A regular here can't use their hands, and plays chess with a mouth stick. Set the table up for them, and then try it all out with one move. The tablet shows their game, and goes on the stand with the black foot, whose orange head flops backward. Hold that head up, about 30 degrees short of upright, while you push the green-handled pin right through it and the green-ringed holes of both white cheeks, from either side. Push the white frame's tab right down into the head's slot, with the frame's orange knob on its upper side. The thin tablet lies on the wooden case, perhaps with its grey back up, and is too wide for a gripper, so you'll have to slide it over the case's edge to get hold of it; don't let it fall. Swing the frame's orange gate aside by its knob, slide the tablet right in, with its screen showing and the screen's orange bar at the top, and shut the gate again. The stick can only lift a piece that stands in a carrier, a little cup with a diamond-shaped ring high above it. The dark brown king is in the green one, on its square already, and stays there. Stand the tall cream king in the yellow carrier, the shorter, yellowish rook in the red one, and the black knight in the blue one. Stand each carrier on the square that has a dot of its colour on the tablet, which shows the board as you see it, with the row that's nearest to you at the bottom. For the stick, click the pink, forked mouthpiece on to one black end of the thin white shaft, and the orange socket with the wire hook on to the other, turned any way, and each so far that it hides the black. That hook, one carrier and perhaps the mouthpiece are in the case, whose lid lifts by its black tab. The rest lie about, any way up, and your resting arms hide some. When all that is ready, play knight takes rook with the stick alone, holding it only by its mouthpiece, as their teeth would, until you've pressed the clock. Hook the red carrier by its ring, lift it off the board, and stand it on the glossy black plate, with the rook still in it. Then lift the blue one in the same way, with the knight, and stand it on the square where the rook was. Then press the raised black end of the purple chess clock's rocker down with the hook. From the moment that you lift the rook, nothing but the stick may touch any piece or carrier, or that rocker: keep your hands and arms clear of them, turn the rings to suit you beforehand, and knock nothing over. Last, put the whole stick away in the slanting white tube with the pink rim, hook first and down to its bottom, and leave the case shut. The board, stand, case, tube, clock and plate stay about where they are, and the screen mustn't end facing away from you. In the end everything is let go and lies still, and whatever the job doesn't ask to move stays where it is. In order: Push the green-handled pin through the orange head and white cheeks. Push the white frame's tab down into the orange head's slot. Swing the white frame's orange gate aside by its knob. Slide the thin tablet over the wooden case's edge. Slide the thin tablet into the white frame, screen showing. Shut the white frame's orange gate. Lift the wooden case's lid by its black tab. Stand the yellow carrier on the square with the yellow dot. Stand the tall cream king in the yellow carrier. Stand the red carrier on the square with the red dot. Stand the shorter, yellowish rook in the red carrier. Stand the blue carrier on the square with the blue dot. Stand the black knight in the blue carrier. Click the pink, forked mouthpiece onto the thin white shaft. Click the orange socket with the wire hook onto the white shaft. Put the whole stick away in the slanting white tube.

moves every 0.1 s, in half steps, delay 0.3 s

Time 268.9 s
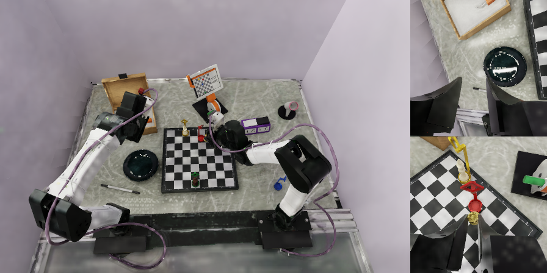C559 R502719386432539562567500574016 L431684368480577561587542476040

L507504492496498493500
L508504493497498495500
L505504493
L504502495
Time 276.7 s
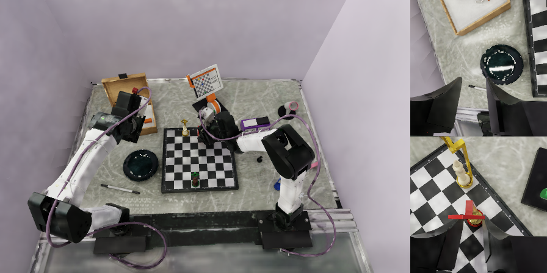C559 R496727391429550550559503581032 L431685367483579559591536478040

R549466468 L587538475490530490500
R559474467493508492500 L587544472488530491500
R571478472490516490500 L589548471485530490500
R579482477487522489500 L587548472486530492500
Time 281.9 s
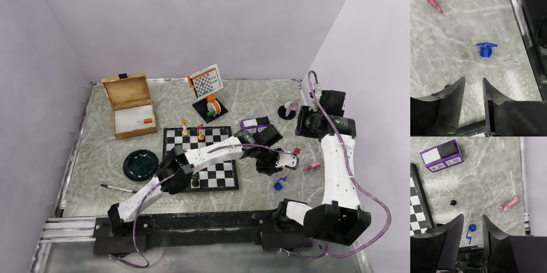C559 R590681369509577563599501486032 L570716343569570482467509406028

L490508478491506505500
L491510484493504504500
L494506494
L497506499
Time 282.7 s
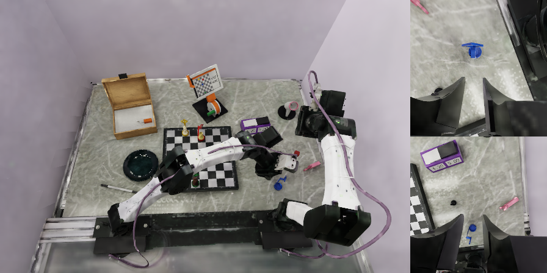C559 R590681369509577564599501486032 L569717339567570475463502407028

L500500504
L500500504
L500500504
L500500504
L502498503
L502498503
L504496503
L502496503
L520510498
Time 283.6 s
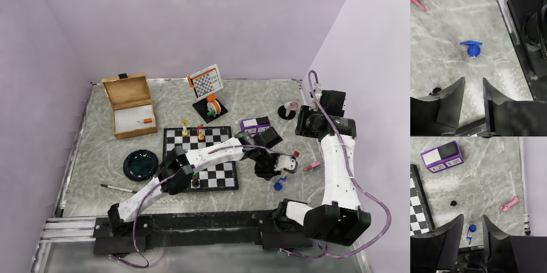C559 R590681369509576564599500486032 L569718339567570474463502407028

L533520493
L544528489
L537522489
L532518487
L526508493
L527502499
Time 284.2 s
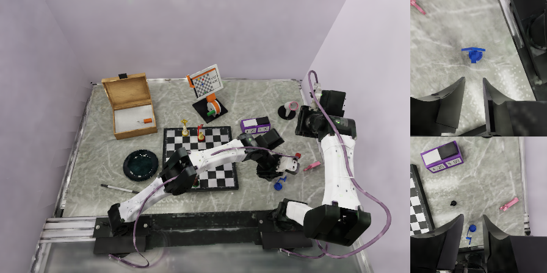C559 R590681369509576564599500486032 L572721338567570474461502408028

L520504498
L516510496
L515510494
L518508495
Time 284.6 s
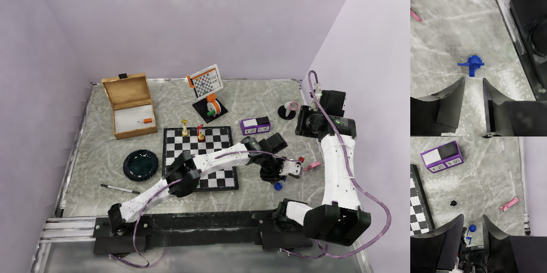C559 R590681369509576564599500486032 L575724337567569473460503408028

L518510495
L516510496
L509508495
L502506495500496504500
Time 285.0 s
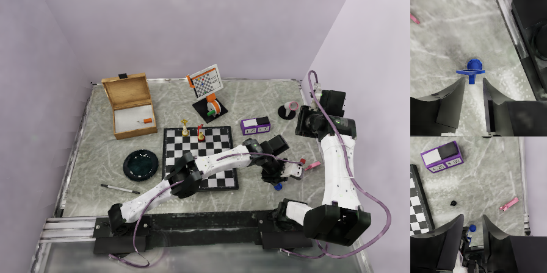C559 R590681369509576564599500486032 L577725336567569473460503408028

L498500497500496504500
hold
hold
hold
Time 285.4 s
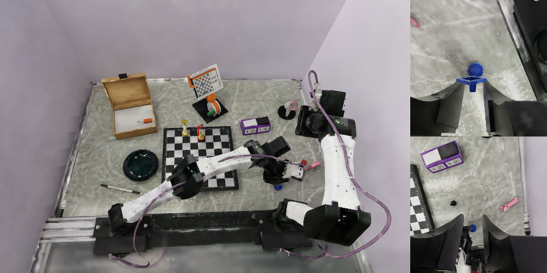C559 R590681369509576564599500486032 L579727336568569474460504408028

L501498497499496503472
L501500497499498503472
L499504498499498503482
L498506501499498503495
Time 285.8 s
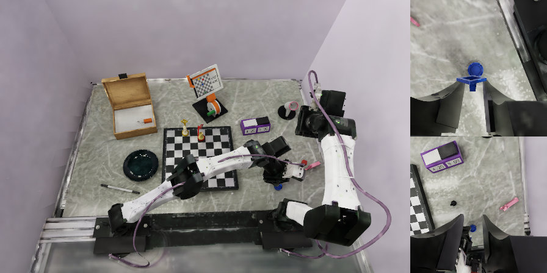C559 R590681369509576564599500486032 L579726336567569474461504408028

L497506502499500503495
L497506502499500503495
L498506501
L498506501
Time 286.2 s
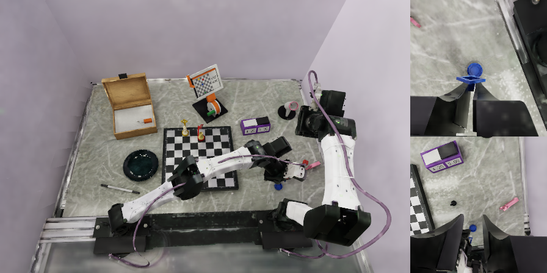C559 R590681369509576564599500486032 L579726335567569475462503408006

L498506501
L497506499
L497506499
L498506501
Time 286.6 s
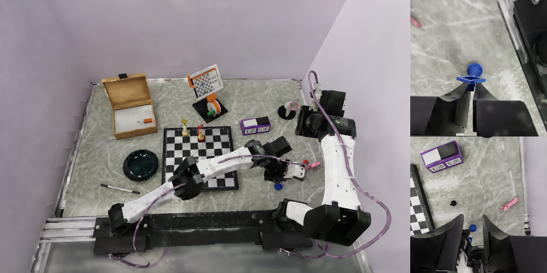C559 R590681369509576564599500486032 L579726335567570475462503408006

L497506499
L498506501
L498504501
L498504501
L497504499
L498504501
L497504499
L497490499500498500495
L497476499501498497495
L488448507502496495495
L478420514502494492495
L450420525504496495495
L436418533506500494495
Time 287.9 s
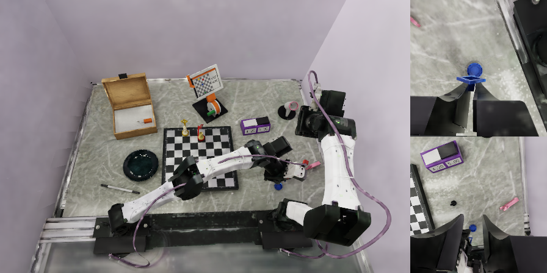C559 R590681369509576564599500486032 L579726335567570475462503408006

L429416546510500492495
L430416559511502487495
L433418560512506484495
L435418552514508483495
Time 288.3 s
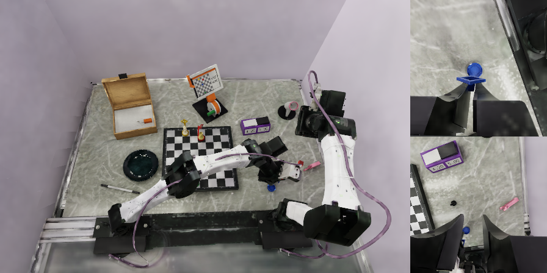C559 R590681369509576564599500486032 L570725335562574474462499407006

L438416548513510482495
L436416542510512481495
L435418540508512482495
L430424539506512483495
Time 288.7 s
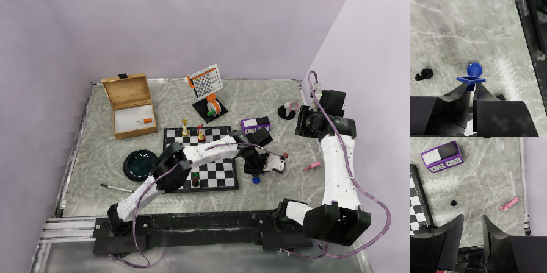C559 R590681369509576564599500486032 L556725343558578476463498407006

L425430537505512484495
L422434532503514485495
L423434531503514485495
L415438533502512487495
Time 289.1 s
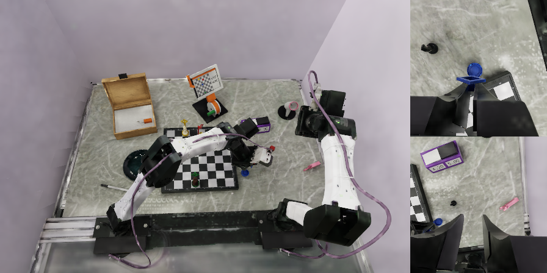C559 R590681369509576564599500486032 L546722349558578477462501408006

L414440530502510487495
L414442527499510487495
L417442523500512484495
L421440523499512482495
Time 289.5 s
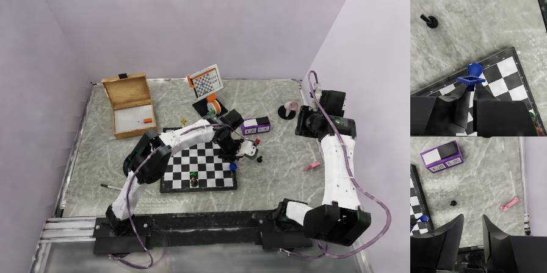C559 R590681369509576564599500486032 L532720356556579475459500409006

L421442523498512480495
L420444521498512480495
L419446520498512480495
L418446518498510480495
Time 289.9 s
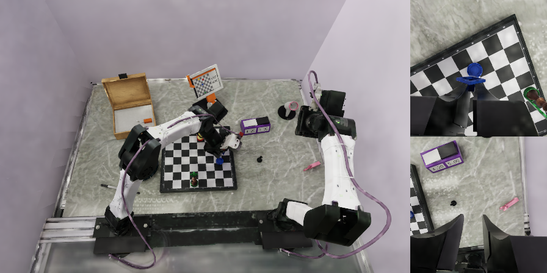C559 R590681369509576564599500486032 L518719362556579473458499409006

L420444517497510479495
L422444516497510479495
L447446504498508480495
L460458502501508481495
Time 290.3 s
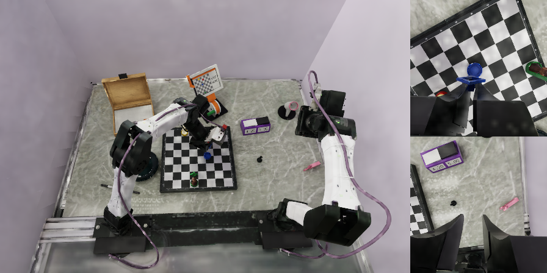C559 R590681369509576564599500486032 L504718368557577471456498410006

L472466499501508481495
L473472501501506481495
L471476502499504482495
L478478498498502485495
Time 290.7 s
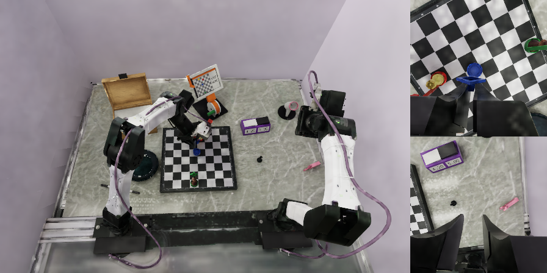C559 R590681369509576564599500486032 L494717372558575469455498411006

L492484493498502485495
L503488489497502486495
L507492487497502486495
L509492495499500487495
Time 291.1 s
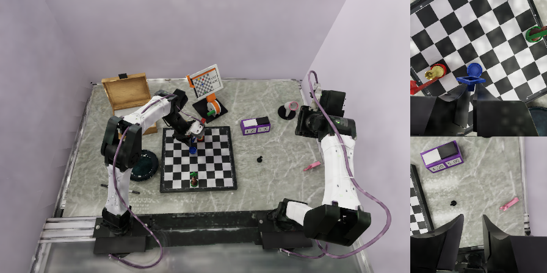C559 R590681369509576564599500486032 L489718374559574469453500412006

L510496497499500487495
L512498500501498486495
L511494503501498486495
L510492501501498486495
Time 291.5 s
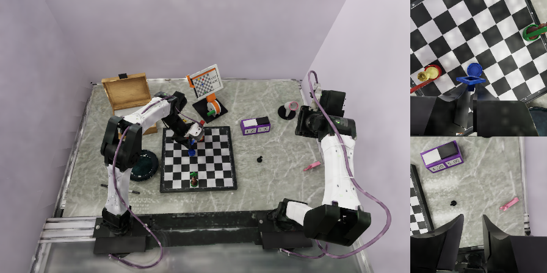C559 R590681369509576564599500486032 L488720372559574466452498412006

L508492502501500490495
L508492502501500490495
L506492503502500492495
L506490503502500492495
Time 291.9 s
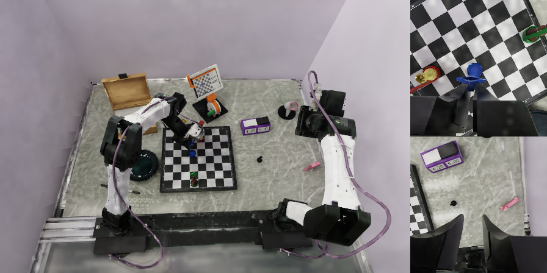C559 R590681369509576564599500486032 L488720372561572466452499412006

L506490503502500492495
L505490502502500492495
L503490501
L501490502
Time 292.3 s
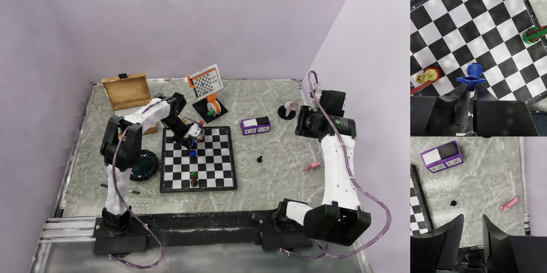C559 R590681369509576564599500486032 L489720372561571466452499412006

L501490502
L501490502
L500492500
L500492500
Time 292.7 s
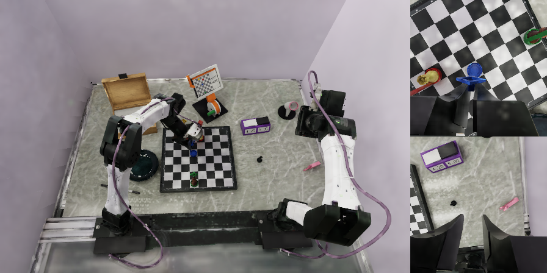C559 R590681369509576564599500486032 L489720372563569466452500412006

L499494503502498499495
L498498505500494500495
L497502506500492500495
L495506507497490499495
L496504505496490500495
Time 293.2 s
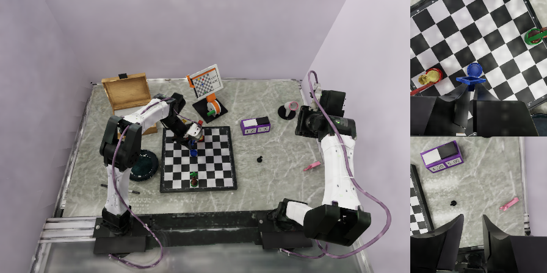C559 R590681369509576564599500486032 L489720372564569467452501412006

L496504505497492502495
L497504504497494504495
L497504504499494503495
L497504504
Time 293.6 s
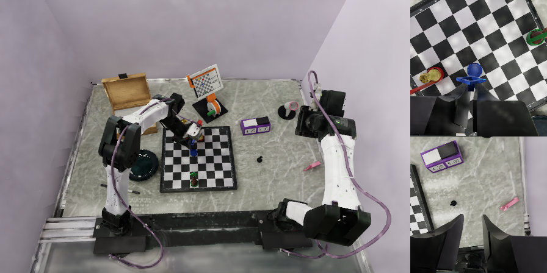C559 R590681369509576564599500486032 L489720372565569468454502411006

L497504504
L497504504
L497504502
L497504502
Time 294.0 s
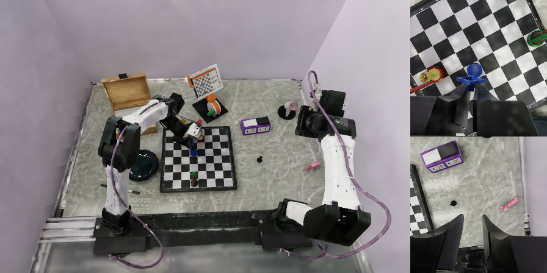C559 R590681369509576564599500486032 L489720373566569469456502410006

L497504502
L497504502
L497504502
L497504502
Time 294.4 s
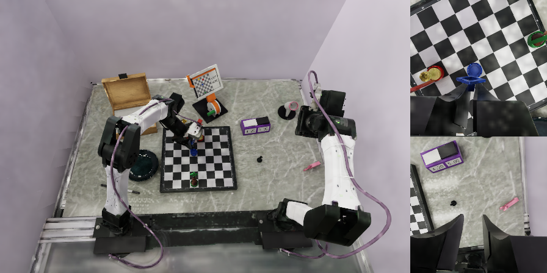C559 R590681369509576564599500486032 L489720373566569470457501410006

L497506502
L497506502
L497506502499502503520
L498506501499502503520
L498506501499500503518
L501504497
L503504496
L504502495
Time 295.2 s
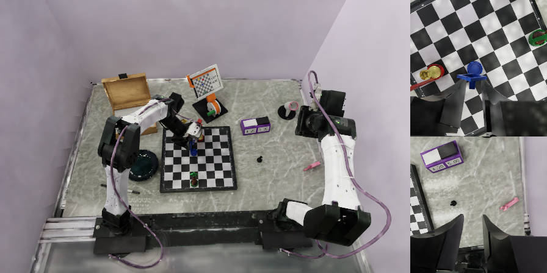C559 R590681369509576564599500486032 L488721373565570470457501410024

L504502495
L504502495
L503502496
L503502496
L503502498
L503498498
L503498498
L503496498
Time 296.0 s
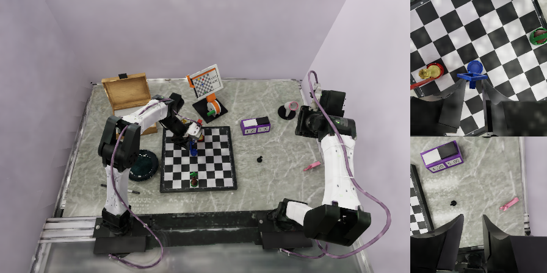C559 R590681369509576564599500486032 L488721373565570470457501410025

L503496498
L502496499
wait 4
R481522495494510501500 L490480506
R465546490487520501500 L476462511
R461552487487522501500 L475456512
R462558485487530498500 L462446519
R469560485491540496500 L453442515
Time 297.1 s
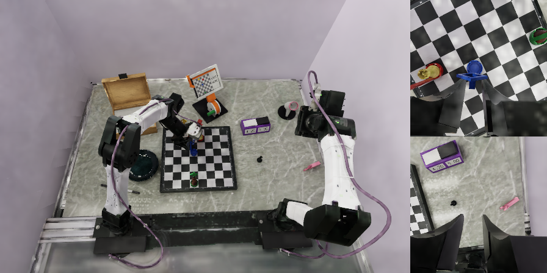C559 R589683369509577563599501485032 L488721373565570470457501410025

R472556486493538495500 L456444511
R468560488499540489500 L467462502
R470560491506542485500 L480482493496504500500
R471562493507542484500 L490496487494504501500
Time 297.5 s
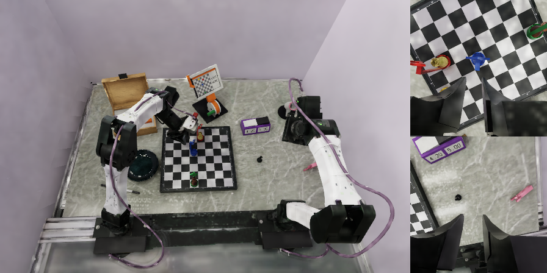C559 R580692366514583555597499477032 L484713377566570472458503409025

R471564493515540482500 L493498492
R473562497523542480500 L496498497
R476556497525536479500 L496498500
R474556498532534480500
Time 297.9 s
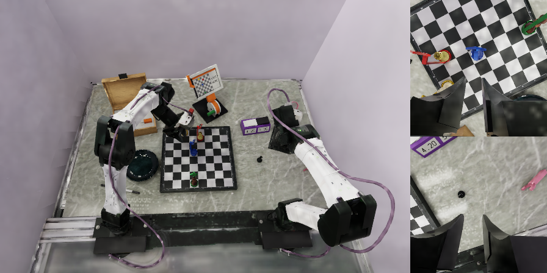C559 R573702362524583551594494466032 L481710377565570471457502410025

R476554502539532480500
R483542503537526484500
R484536504540522485500
R489526509543518487500
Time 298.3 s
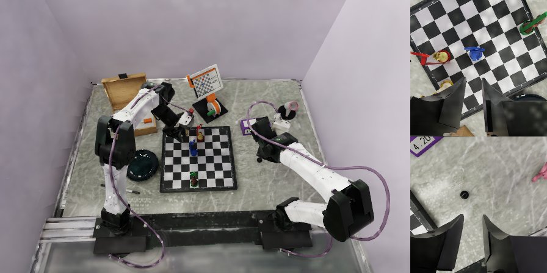C559 R566713359536576554589489456032 L481710377565569469456501410025

R487526505541514487500
R496518505533512489500
R499508510531512490500
R500506509529510491500
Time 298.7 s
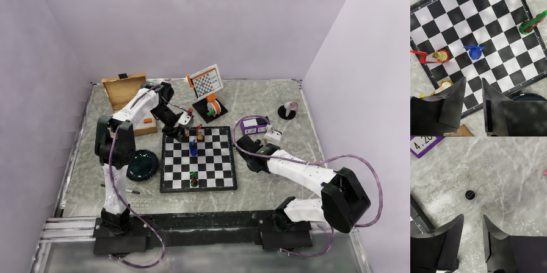C559 R561721358542567561586492450032 L481710377565569469456501410025

R500508504525506488500
R503510501523506487500
R504506503521506488500
R505504502521504488500
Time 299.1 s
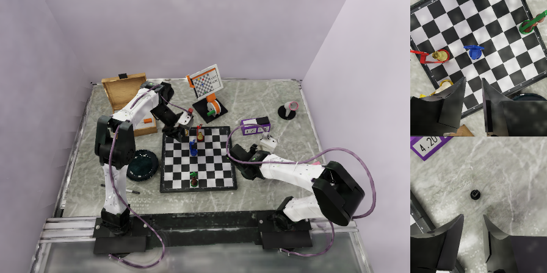C559 R558724358545559567584497447032 L481710377565569469456501410025

R505504502521504488500
R508502502518504488500
R511498503514504488500
R514494504511502487500
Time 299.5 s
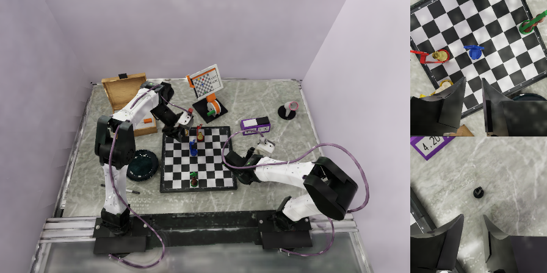C559 R557727358546554570584500446032 L481710377565569469456501410025

R515490503509502488500
R516490500507500487500
R516492500507500487500
R515492498504500486500
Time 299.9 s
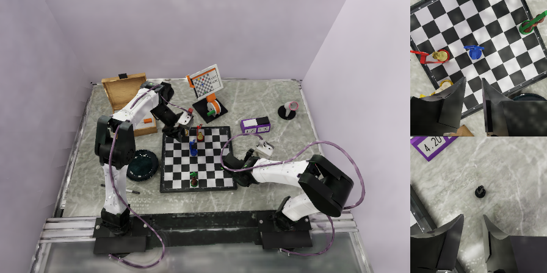C559 R556728358546552572583502445032 L481710377565569469456501410025

R512494498503500489500
R508496498501500493500
R506498499
hold
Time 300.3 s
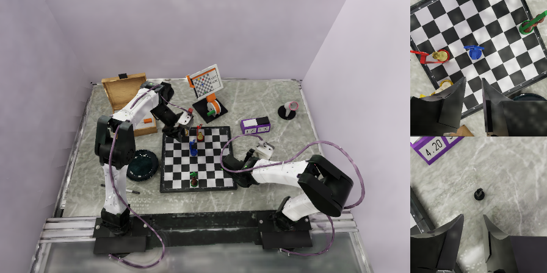C559 R557727358548548573583501445032 L481710377565569469456501410025

hold
hold
R503500501497508499506
R505498504497518499506
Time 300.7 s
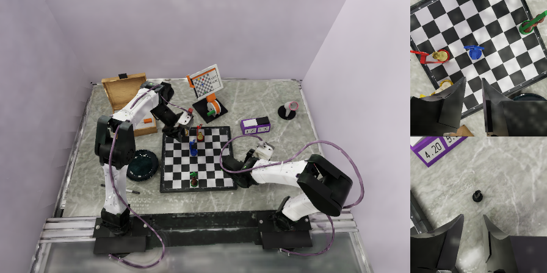C559 R558727358549546574583500445032 L481710377565569469456501410025

R504496507498526501507
R496488514503530505500
R497488511506522506500
R499490507504516507500
R501492502503508505500
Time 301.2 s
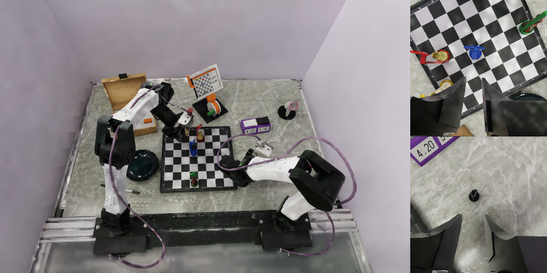C559 R558727358555546570580496440039 L481710377565569469456501410025

R498492505503506505500
R494492506503504505500
R493492508503504505500
R492492507
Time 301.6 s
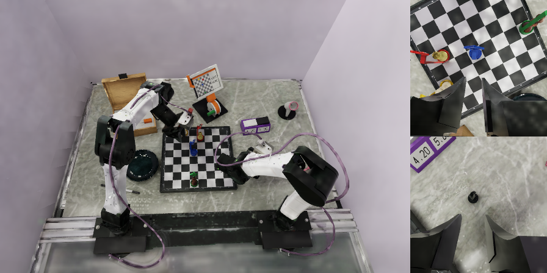C559 R559727358559546566576497435039 L481710377565569469456501410025

R494496506
hold
hold
hold
